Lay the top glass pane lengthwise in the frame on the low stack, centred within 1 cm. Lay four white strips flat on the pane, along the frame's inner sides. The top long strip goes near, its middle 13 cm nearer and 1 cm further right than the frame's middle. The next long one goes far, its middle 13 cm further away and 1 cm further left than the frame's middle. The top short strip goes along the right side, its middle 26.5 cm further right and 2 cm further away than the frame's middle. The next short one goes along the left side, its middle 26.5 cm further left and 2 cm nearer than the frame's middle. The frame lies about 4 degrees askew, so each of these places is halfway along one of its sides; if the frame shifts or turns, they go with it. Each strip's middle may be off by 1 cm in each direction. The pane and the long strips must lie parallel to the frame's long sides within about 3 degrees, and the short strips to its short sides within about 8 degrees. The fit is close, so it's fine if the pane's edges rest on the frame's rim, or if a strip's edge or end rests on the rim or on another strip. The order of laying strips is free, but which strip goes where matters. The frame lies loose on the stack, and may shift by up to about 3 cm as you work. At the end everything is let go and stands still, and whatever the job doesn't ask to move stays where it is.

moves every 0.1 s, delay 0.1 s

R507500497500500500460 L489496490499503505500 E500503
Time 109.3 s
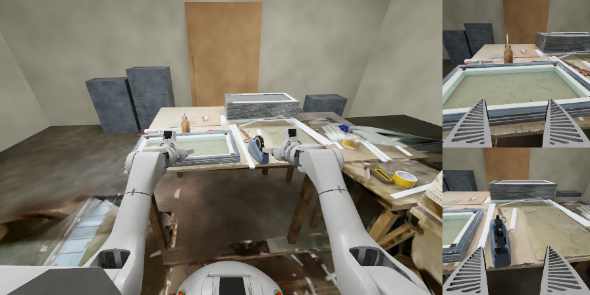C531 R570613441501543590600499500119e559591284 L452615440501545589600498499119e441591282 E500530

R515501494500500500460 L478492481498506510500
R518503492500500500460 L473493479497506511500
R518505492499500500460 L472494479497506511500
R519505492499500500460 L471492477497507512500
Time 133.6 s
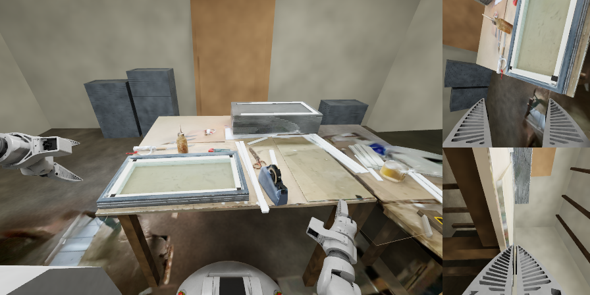C530 R618635375552499586501400498004e567599227 L374591379495569572523571434119e380543231 E500530

R499474501503499497496
R500482500502500498496
R500490500
R499494500
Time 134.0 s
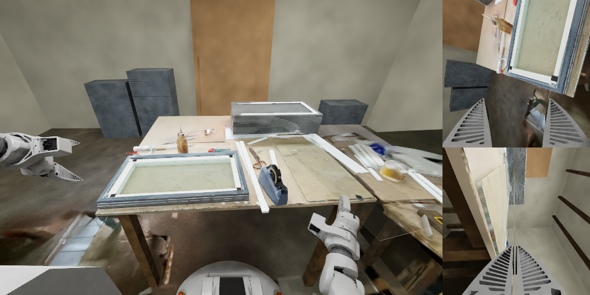C530 R618629376551496586500400496004e569598225 L374591379495569572523571434119e380543231 E500530

R498494501
R498494501
R498494501
R499494501
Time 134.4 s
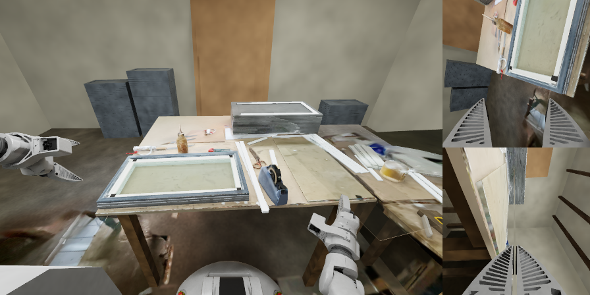C530 R617629375551496586500400496004e568598225 L374591379495569572523571434119e380543231 E500530

R500495501
R500496500
R500498500
hold
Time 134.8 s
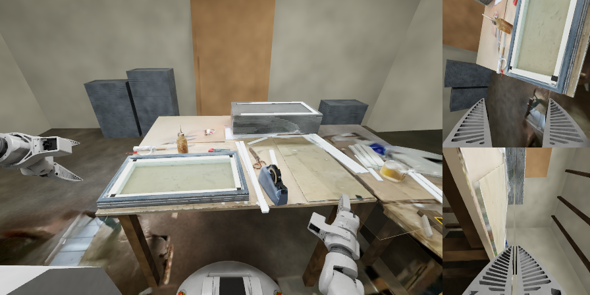C530 R617628376551495586499400495004e569598225 L374591379495569572523571434119e380543231 E500530

hold
hold
R500481499500496500496
R499461497500492500496
R497459496501488499496
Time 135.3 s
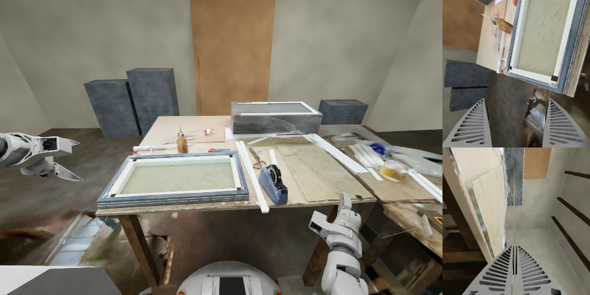C530 R617623375549495587500400495004e572597222 L374591379495569572523571434119e380543231 E500530

R492471497500485499496
R489481497499485500496
R488481497499485500496
R487484497499484500496
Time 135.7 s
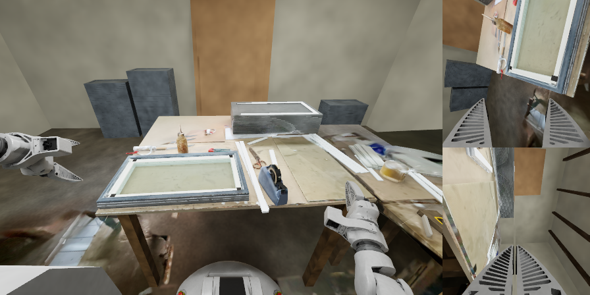C530 R615610374532493594499400493004e586590212 L374591379495569572523571434119e380543231 E500530

R485488497499483500496
R483492497499483500496
R482493497499483500496
R480496497499482500496
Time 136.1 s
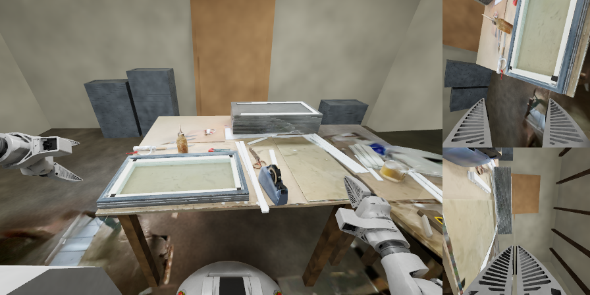C530 R610604374511493599501400493004e599581208 L374591379495569572523571434119e380543231 E500530

R479497498498482501496
R476497499498483501496
R474497500499483501496
R471497502499483501496
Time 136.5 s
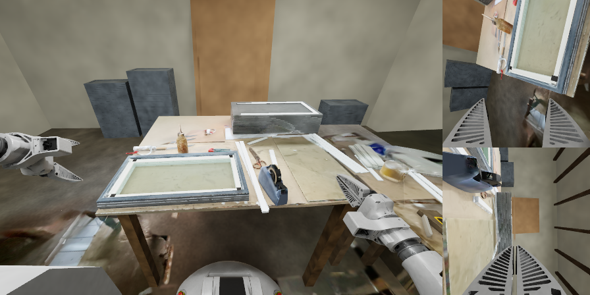C530 R601602373487495599502400495004e609574209 L374591379495569572523571434119e380543231 E500530

R470495503499483501496
R467493505499484501496
R465492507499484501496
R478495505499490501496
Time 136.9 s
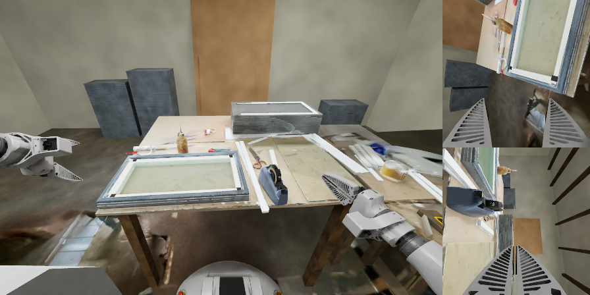C530 R588601374464497593503400497004e616570216 L374591379495569572523571434119e380543231 E500530

R478495505500491502496
R472496507499489502496
R474494506499490502496
R476492508500492502496
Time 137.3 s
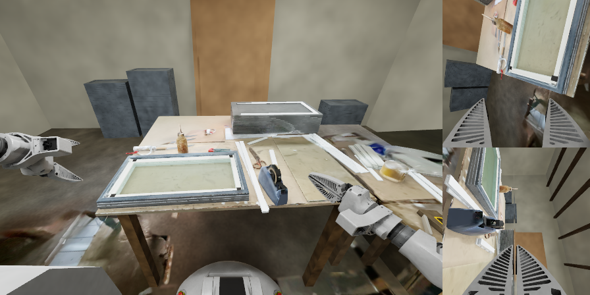C530 R577601375450498587503400499004e620570224 L374591379495569572523571434119e380543231 E500530

R471495508499491502496
R473494507499492501496
R475492509500493501496
R470495508499493502496
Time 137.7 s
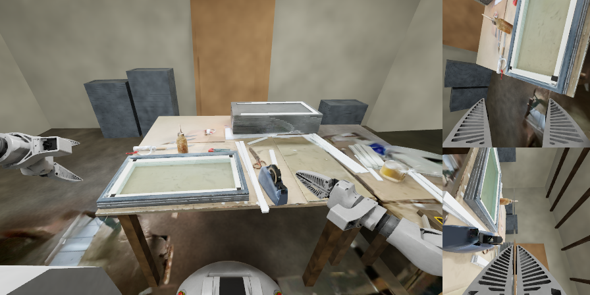C530 R566601377441499581504400501004e621571231 L374591379495569572523571434119e380543231 E500530

R472494506499493501496
R474492508500495501496
R469496509499495501496
R471495507499495502496
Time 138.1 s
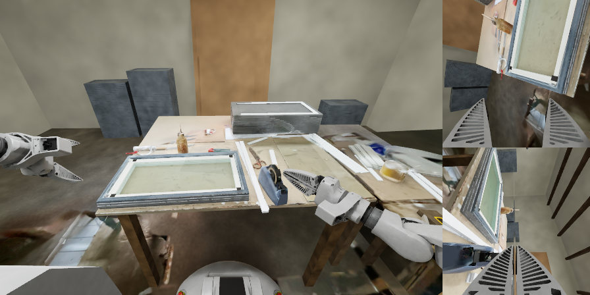C530 R554602379434500575503400503004e620573237 L374591379495569572523571434119e380543231 E500530

R471491508500496502496
R467494508499497502496
R469496507499497502496
R471493509
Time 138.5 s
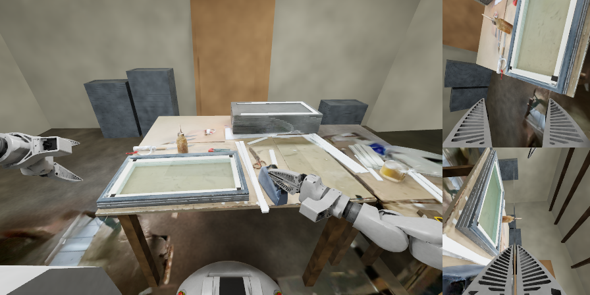C530 R541603381429501571503400505004e617577242 L374591379495569572523571434119e380543231 E500530

R468495510499498502496
R470496508
R469494508499498502496
R466495509
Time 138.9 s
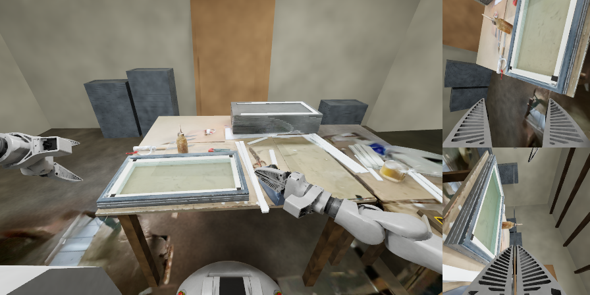C530 R529603383427502568504400507004e612582246 L374591379495569572523571434119e380543231 E500530

R469496507499498501496
R470495508
R467498509499498502496
R469498507498498502496
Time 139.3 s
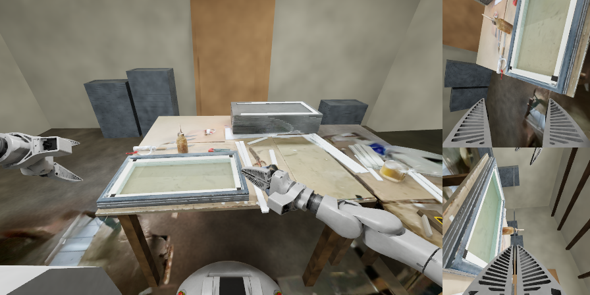C530 R516604385425503566503400508004e607586250 L374591379495569572523571434119e380543231 E500530

R470498508
R467502508499499501496
R471502507
R472502508499499502496
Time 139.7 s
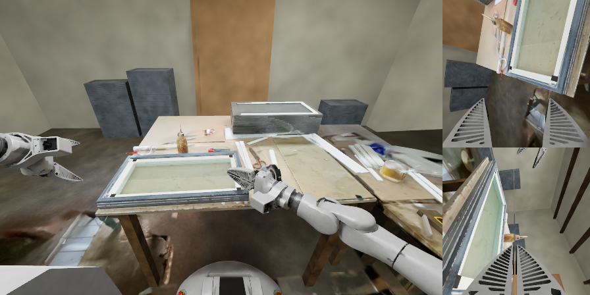C530 R504606387424504564503400510004e600590255 L374591379495569572523571434119e380543231 E500530

R469506509498499502496
R471506506
R473505508
R472509508498500502496
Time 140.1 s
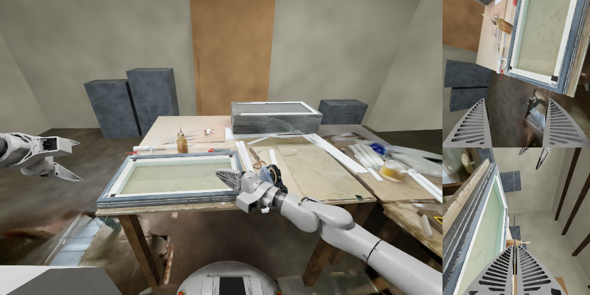C530 R493610390423505563503401511004e593593259 L374591379495569572523571434119e380543231 E500530

R472508506498500502496
R484501505
R488502504
R488505504
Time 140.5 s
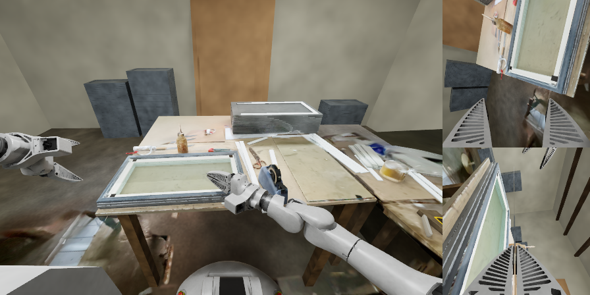C530 R484614392423505563503401512004e586595262 L374591379495569572523571434119e380543231 E500530

R486504503498500501496
R489501503
R491502502
R492502501
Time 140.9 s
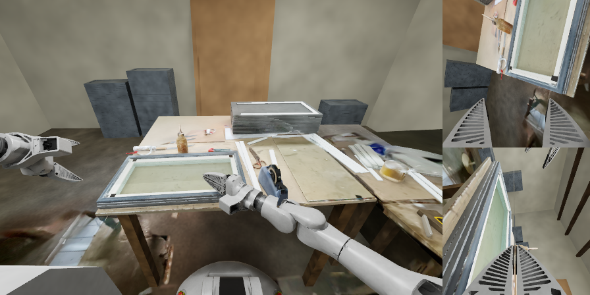C530 R480617393423506563502401513004e583596264 L374591379495569572523571434119e380543231 E500530

R493500502
R493499502
R493500502
R493500502
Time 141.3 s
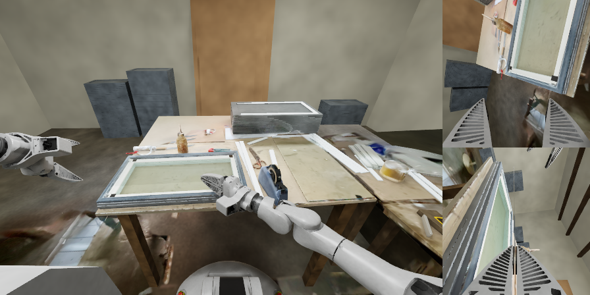C530 R478619393423507563502401513004e581596265 L374591379495569572523571434119e380543231 E500530

R496498501
R498497501
R499496500
R498496500
R498497500
R499497500
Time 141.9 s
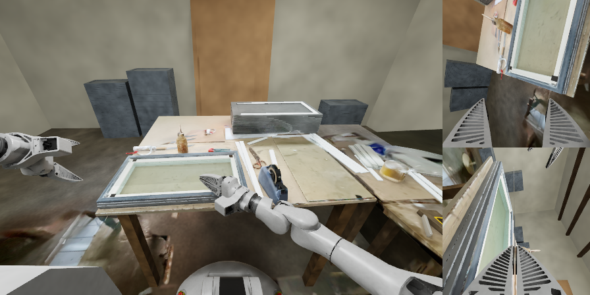C530 R477619393423506563502401513004e580596265 L374591379495569572523571434119e380543231 E500530

R499498500
hold
hold
hold
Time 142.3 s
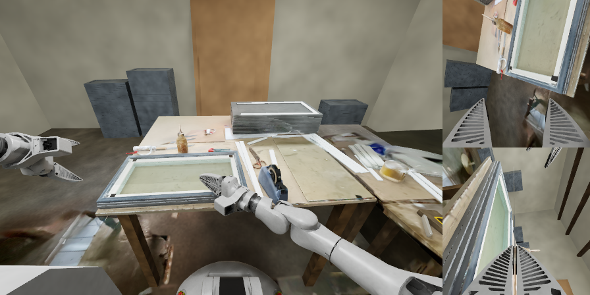C530 R477619394423506563503401514004e580596265 L374591379495569572523571434119e380543231 E500530

hold
R499502500499500500496
R499505499
R499508499
R500508499
R499505499
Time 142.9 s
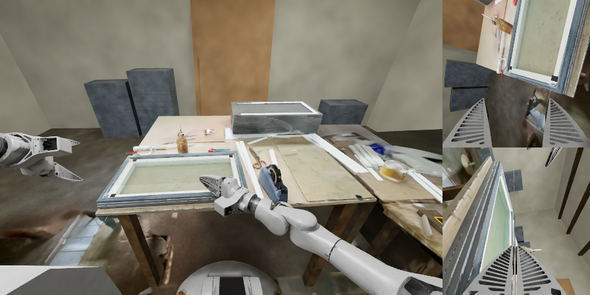C530 R477620394423506564504401515004e580596265 L374591379495569572523571434119e380543231 E500530

R499505499
R499506499
R499505499
R499504498
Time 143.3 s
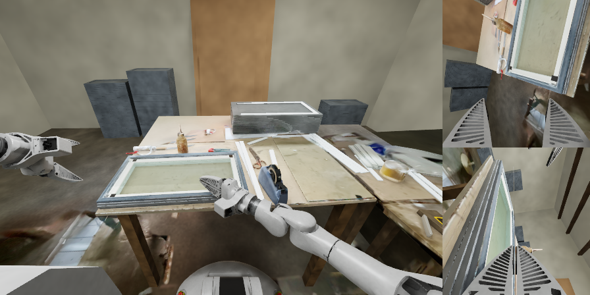C530 R477622394423506564504401514004e579596266 L374591379495569572523571434119e380543231 E500530

R499503498
R499503498
R499503498
R499503498
R499502498
R499502498
R499502498
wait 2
R500497500499500499540
